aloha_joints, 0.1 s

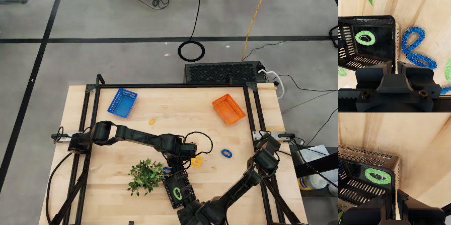R joints 42 131 101 -48 25 14, -263 -50 44, 21 42 -88, -86 -34 -37, 6. L joints -5 132 105 -52 19 -31, -118 -16 51, -35 -14 -92, 86 35 -38, 8. Camera -269 15 1066, 41 0 -91, -1 -100 -1
[-0.085, 2.300, 1.833, -0.906, 0.330, -0.536, 0.10, 0.733, 2.289, 1.766, -0.836, 0.440, 0.251, 0.07]

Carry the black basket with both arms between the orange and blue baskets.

[-0.084, 2.300, 1.867, -0.946, 0.331, -0.535, 0.00, 0.733, 2.279, 1.781, -0.864, 0.438, 0.251, 0.00]
